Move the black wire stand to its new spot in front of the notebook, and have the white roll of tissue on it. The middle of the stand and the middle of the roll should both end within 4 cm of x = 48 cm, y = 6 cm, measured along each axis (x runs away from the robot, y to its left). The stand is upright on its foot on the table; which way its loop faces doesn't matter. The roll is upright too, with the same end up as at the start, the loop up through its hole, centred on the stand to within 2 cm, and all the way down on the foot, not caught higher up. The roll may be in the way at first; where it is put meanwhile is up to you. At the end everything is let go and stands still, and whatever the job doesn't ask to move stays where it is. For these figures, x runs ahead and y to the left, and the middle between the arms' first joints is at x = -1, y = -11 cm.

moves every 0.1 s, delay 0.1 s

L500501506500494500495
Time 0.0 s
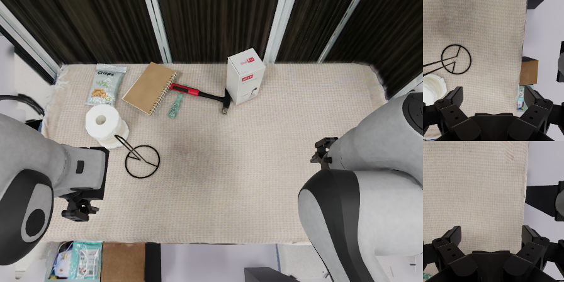C568 R560642287500600502501502400085e561561166 L433644282501600502502502400085e436560163

L501501512500489500495
L501503521500481500490
L502505529499476500493
L503507533498473500491
L504508536498471499495
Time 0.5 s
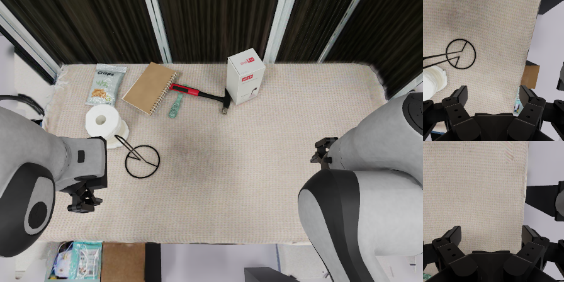C568 R560642287500600502501502400085e561561166 L433644286500600503519503402072e437559166

L505508537498470499493
L505508537498470498500
L505508537498470498500
L505508537498470498500
L505507536498470499500
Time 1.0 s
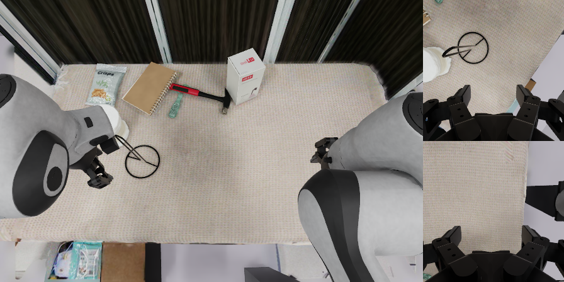C568 R560642287500600502501502400085e561561166 L434645298499600502552502415064e439555179

L505507536498471499500
L505507536498471498500
L505508536499470498500
L504507528499478498500
L505507526499480498500
